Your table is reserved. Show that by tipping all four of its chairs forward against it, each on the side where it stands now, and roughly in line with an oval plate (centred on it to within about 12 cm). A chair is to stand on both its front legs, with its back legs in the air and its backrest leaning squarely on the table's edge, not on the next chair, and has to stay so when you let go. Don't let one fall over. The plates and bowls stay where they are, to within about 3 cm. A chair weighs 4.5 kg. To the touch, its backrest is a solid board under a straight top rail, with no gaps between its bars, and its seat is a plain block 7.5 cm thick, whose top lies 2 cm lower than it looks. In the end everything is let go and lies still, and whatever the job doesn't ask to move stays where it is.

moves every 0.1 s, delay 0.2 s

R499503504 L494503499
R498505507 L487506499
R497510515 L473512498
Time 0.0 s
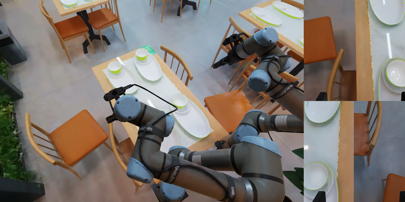C558 R594677422477588541586499551088 L463676343478588542586498550087

R496513519 L464516498
R494521529 L448524496500498500500
R492526534 L439528495
R491532543 L431533494499497499500
R490534546499500500500 L430533494
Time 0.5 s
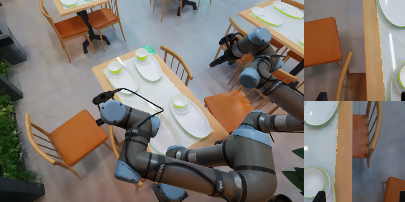C558 R592684432477588541586499551088 L445684342477588542585498552088

R490536549 L428534494499497499500
R489537548 L427533493499497500500
R489536549499500499500 L428533494499497500500
R489536549 L429533494499497500500
R489535549 L429534494499497500500
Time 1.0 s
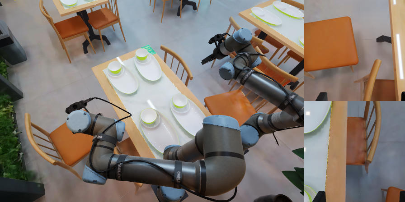C558 R587700453477589540586499551088 L413699339476589539583498555087

R489536548499500500500 L429535493499496500500
R489537548 L428535493499496500500
R489537548 L429535494499496500500
R489538547 L429536494499497500500
R489538547499501500500 L430537494499497499500
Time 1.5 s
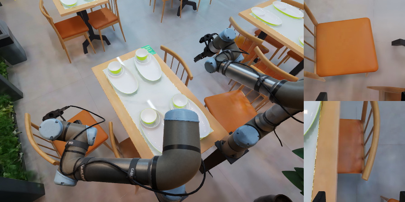C558 R582717475478590538586499551088 L381714337474589537580499560088

R489539547 L429537494499497499500
R489539547 L430537495499497499500
R490540546499500500500 L431539494499497500500
R490541545 L431540494499497500500
R490543544 L432542494499497500500
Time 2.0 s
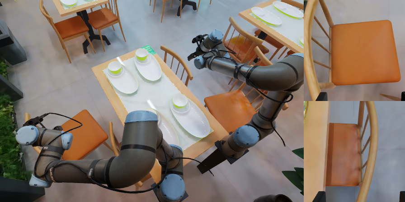C558 R577735496478590537586500551088 L349731335473590534578499563088

R490544542 L433543495
R491543538 L436546496499498500500
R492541533499500499500 L438547497499498500500
R494535524 L451544498
R496530517 L461540499
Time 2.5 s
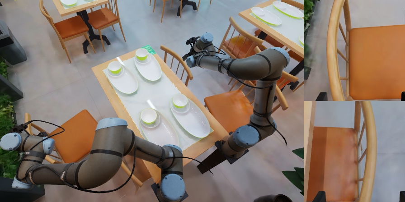C558 R573754514478591537586500551088 L320750333472591532575500566088

R498520509 L479530499
R499514506 L487522500
R500506503 L497511500
R500503502 L498505500
hold
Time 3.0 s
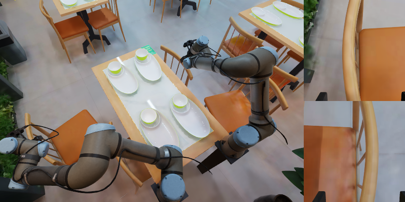C558 R572763519479591536586500551088 L309763334472591531575500566088

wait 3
R501502501 L501501496
R502505501 L503502492
R500515505 L500513495
R496523508 L495520502
R493532512 L490531509
R492533513 L489536512
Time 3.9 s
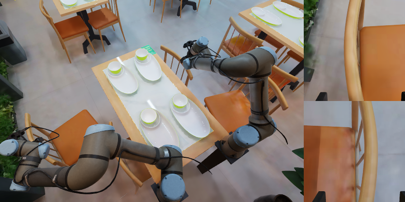C558 R572768520479591536586500551088 L309766332472591531575500566088

R492532512 L490534512
R493527510 L491529511
R493524509 L493525510
R494523509 L492525509
R495519507500500500468 L494520507500499500468
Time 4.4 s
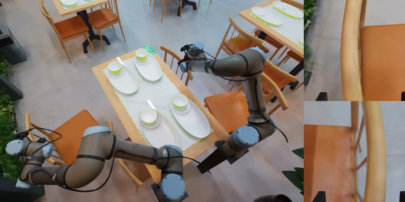C558 R569781526479591536586500551088 L305780337472591531575500566088

R496514505500500500468 L496515505500499500468
R498506502500500500468 L499507503500500500469
R498502501500500500483 L501503503500501500485
R500499500500500500460 L501500505
R500498500500500500460 L501500507
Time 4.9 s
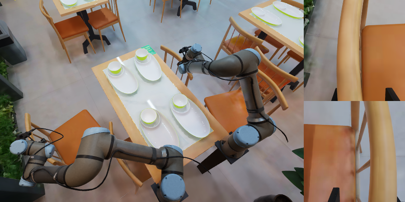C558 R567787528479591536586500551056 L303786339472591531575500567056

R500499500500500500460 L500500512
R501499500500500500460 L500501516500501500500
R501499500500500500460 L500501524500502500500
R501499500500500500460 L501501527500503499500
L501501529501503499500
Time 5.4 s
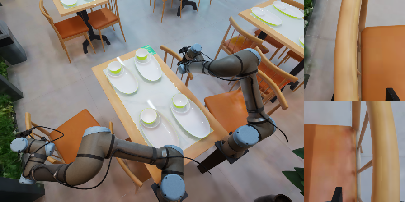C558 R567787528479591536586500551051 L303786343472591531575501566056

L501501529501503500500
L501501529501503500500
L502501528500503500500
L502501528500503499500
L502501528500503500500
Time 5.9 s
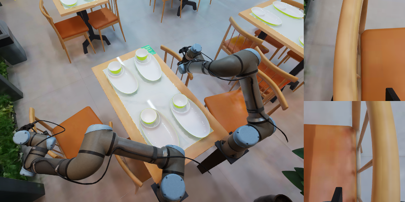C558 R567787528479591536586500551051 L302786355473591533578500563056

L502501529500503500500
L503501528500504500500
L503501528500504499500
L503501528500504500500
L504501529500503500500
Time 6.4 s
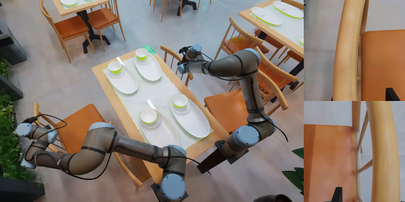C558 R567787528479591536586500551051 L303786366475591534581500559056

L504501529500503500500
L504501528501503499500
L504501528501504500500
L505501528501504500500
L505501529500504500500
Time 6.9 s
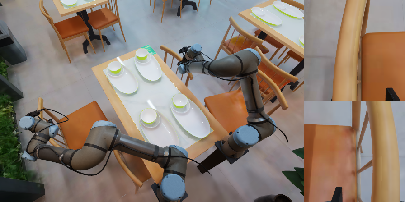C558 R567787528479591536586500551051 L304786378477591535583500555056

L505501526500503499500
L505502523
L504501516500502500500
L503502513
L503501507
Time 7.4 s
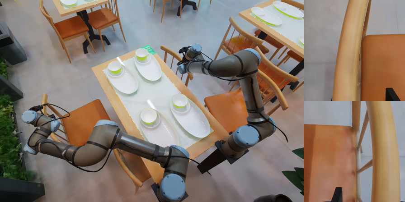C558 R567787528479591536586500551051 L305786387478591536585500552056

L502501505
L503501503
L502500503
L502500503
L502500503
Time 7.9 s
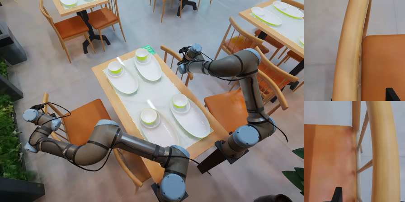C558 R567787528479591536586500551051 L305786389478591536586500552056

L502500502
L502500502
R504499502 L502500503
R506498504 L501499502
R511498507 L501499502
R513498510 L501499502
R515498511 L501501502
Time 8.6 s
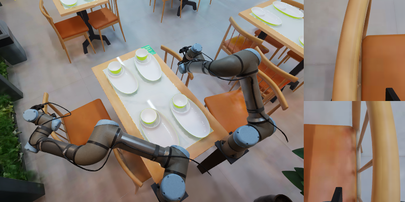C558 R568786529479591536586500551051 L305786389478591536586500552056

R515498511501501500490 L501501502
R510497507 L501501502
R511497508 L502501502
R511497509 L502501502
R515497512 L502501502
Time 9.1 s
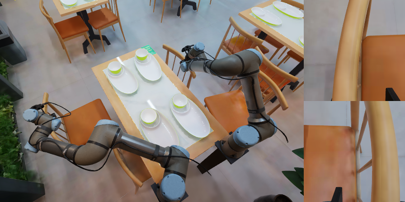C558 R573786532479591536586500551051 L305786389478591536586500551056

R515497511500501500490 L502500501
R510497508 L501500501
R510497508 L501500501
R511497509 L501499502
R514497511
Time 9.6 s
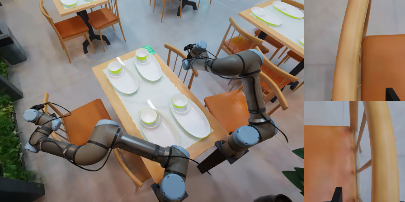C558 R579786536479591536586500550052 L305786389478591536586500551056

R515496511
R510496508
R510497508
R511496509501501500490
R514496512
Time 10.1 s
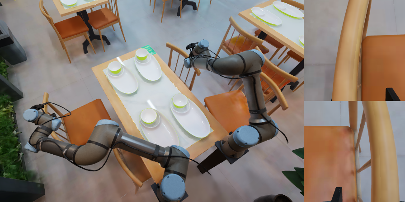C558 R584786539479591536587500550052 L305786389478591536586500551056

R516497512
R510496509
R510497508
R511497508
R515497511500501501490
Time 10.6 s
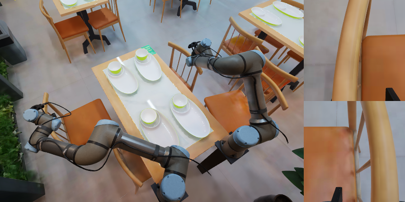C558 R589786543479591536587500550051 L305786389478591536586500551056

R516497511
R510497508
R510497508
R511497509
R515497511
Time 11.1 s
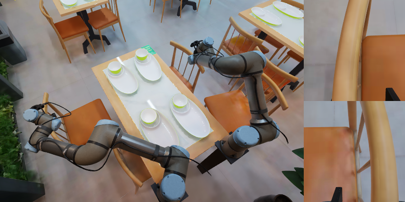C558 R594786546479591536587501549052 L305786389478591536586500551056

R515496511501501499490
R511497507
R515496513
R514497509
R514497511
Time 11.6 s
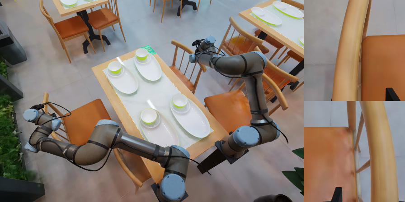C558 R599786549480591536588500548052 L305786389478591536586500551056

R516497512
R512497509
R513496510
R519496516
R523496517
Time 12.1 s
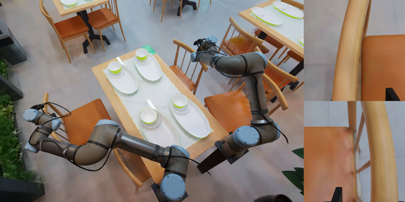C558 R602785552480591536587500549052 L305786389478591536586500551056

R516496511
R508497507
R510496508
R512496509
R516496511
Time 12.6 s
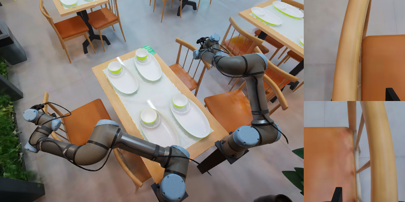C558 R609785557480591536587500549052 L305786389478591536586500551056

R516496511
R510496508
R510496508
R511496508
R515496511
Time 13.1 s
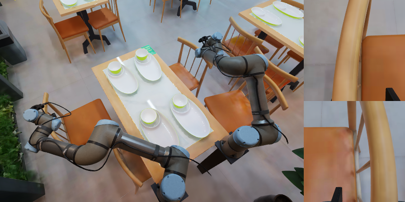C558 R614785560480591536587500549052 L305786389478591536586500551056

R515496511
R510497508
R510497508
R511497509
R515496511
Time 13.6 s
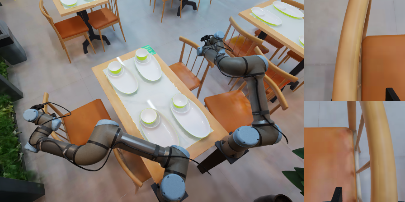C558 R619785564480591536587500549052 L305786389478591536586500551056

R516496511
R511496507
R510497508
R509496507
R512496509
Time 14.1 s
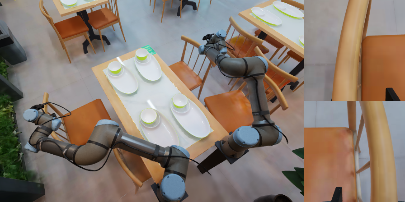C558 R624785567480591536587500548052 L305786389478591536586500551056

R511497507
R510497508
R509497507
R507497505
R506496504
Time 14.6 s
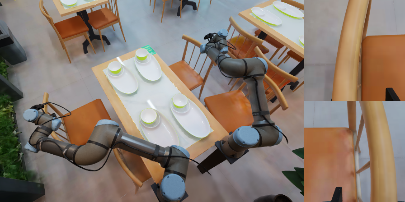C558 R628785570480591536587500549052 L305786389478591536586500551056

R506497504
R507496505
R507496505
R506496504
R506496504
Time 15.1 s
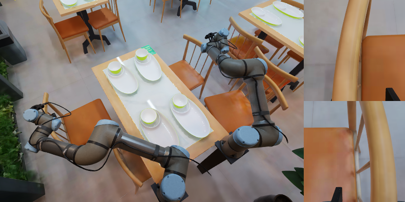C558 R630784571480591536587500549052 L305786389478591536586500551056

R505496504
R505496504
R504496504
R504496503
R504496503
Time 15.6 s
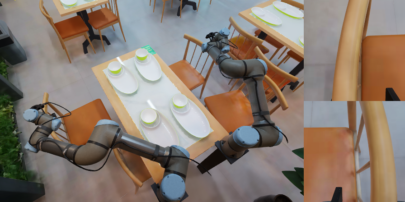C558 R632784572480591536587500549052 L305786389478591536586500551056

R504496503
R504496504
R504496504
R504496503
R504496503
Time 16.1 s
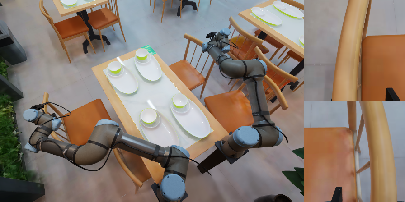C558 R633784573480591536587500549052 L305786389478591536586500551056

R504496503
R503494502501498500490
R502493501501496500490
R501493501501497500490
R501493502
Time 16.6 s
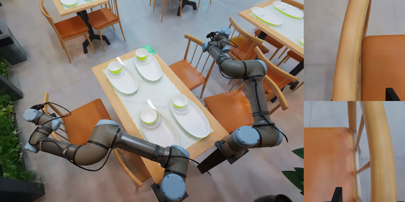C558 R634784574479591536586500550051 L305786389478591536586500551056

R500493502
R500493502
R500500500500500500490
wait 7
R501497501500499500490 L499497500500501500460
R502494502501498501490 L498494499500502500460
R501493501 L499493500500502500460
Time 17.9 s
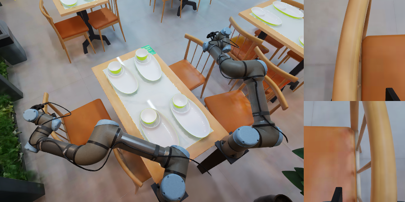C558 R634784573479591535586500551051 L305786389478591536586500551056

R499492500 L501493501500501500460
R493489497502500499490 L505490504500500502460
R488486494502500498490 L510487507499500502460
R481482491503499497490 L516483511499500504490
R478481490503499497490 L518481514499500504490
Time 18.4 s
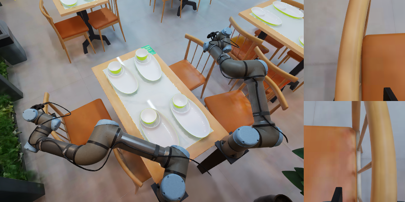C558 R633783572479591535585499553051 L308786390479591535586501550052

R476480488503500497490 L520480514499500505490
R475481488503500497490 L520480515498500505490
R475481488504500497490 L521481515498500505490
R474481489504500497490 L521481515498500505490
R475482488504500497490 L521482515499500504490
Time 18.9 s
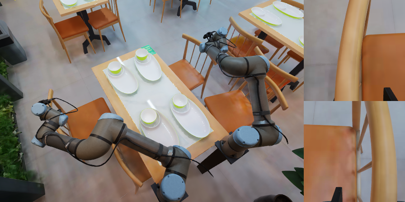C558 R623778566483591538585493553051 L317781395474591532586507550052

R475483488503500497490 L521482515499500504490
R474483487503500497490 L522483515499501504490
R473483486503500496490 L523482516498501505490
R472483485504500496490 L525483517498500505490
R471483485504499496490 L525483517498500505490
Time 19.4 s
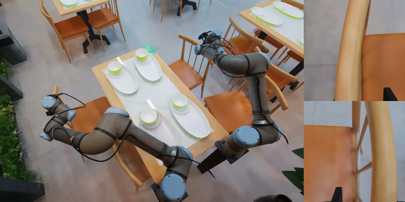C558 R613773559489590541584487552051 L328776401469590530586513549052

R469484484504500496490 L527483518498500506490
R468484482504500496490 L529484519498500506490
R465485481504500496490 L531484520498500506490
R464485480504499496490 L532485521498500505490
R462486478504500495490 L536485522498500506490
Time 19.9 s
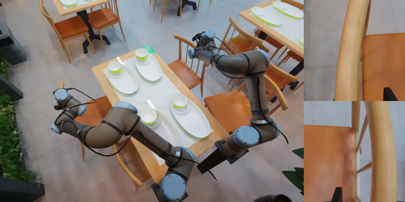C558 R600769551495589546583478552051 L340771409462589526585522549052

R460486476504500495490 L538486523497500506490
R459488475504500495490 L540487524497500507490
R458489475505500495490 L540488524497500506490
R457490474505500494490 L542490525497500507490
R457491474504500494490 L541491525497500506490
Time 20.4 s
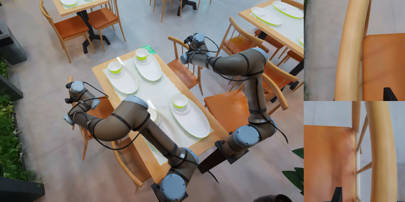C558 R582764541502586550580469550052 L358766419454586522582532547052

R457493474504500494490 L541493525497500506490
R457494474504500495490 L542495525497500506490
R457496473504500495514 L543496525497500506490
R458497474504500495506 L543497525496500506490
R457497473504500494506 L542496524496500506514
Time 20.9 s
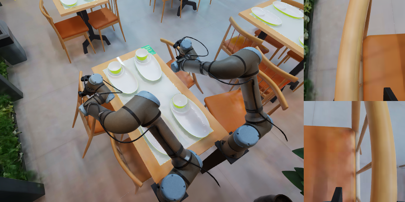C558 R563762529510582556577458548052 L376764430446582518578542546052

R457496473504500494500 L543494524496500506506
R460496473503500494500 L540492523497500505506
R462496475503500495500 L537491522498500505500
R467497478503500496500 L531491518498500504500
R471498481503500497500 L527492517498500504500
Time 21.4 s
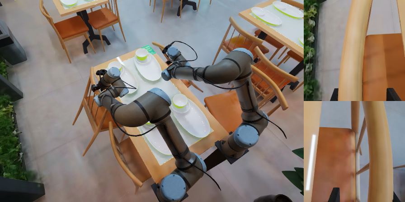C558 R545761518517578560573449546058 L395762441440579513575550543057

R478499485502500497500 L521494512499500503500
R482500488502500497500 L517495511499500503500
R488501492501500498507 L510498506499500502507
R492500495501500499507 L507498505499500502507
R496501497500500499507 L503500502500500501507
